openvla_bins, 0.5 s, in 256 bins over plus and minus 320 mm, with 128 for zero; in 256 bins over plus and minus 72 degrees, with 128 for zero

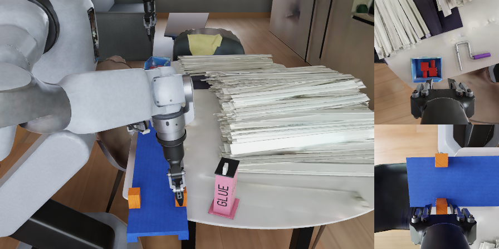R -18 180 834, 10 86 51, -7 -50 86, 49. L -172 -419 1598, 3 88 48, -21 47 -86, 43. Camera 604, 1 -88 -48

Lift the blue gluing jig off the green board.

128 128 128 128 128 129 13 128 128 128 128 128 128 119
